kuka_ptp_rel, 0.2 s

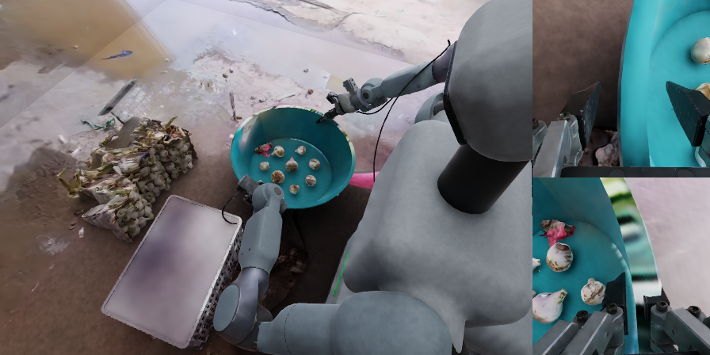R joints -109 14 31 76 97 -9 -17, 343 -617 176, 60 7 -80, -26 -92 -28, 11. L joints 20 -79 56 -78 -98 12 -45, 465 -173 141, 44 -38 -81, -26 -92 29, 57. Camera 168 295 1145, 23 -47 -85, -90 -44 0

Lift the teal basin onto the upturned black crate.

R: GRIP(0.0)
L: PTP_REL {A1 -0.01, A2 -0.18, A3 0.04, A4 0.47, A5 0.05, A6 0.00, A7 0.30}
L: GRIP(56.1)
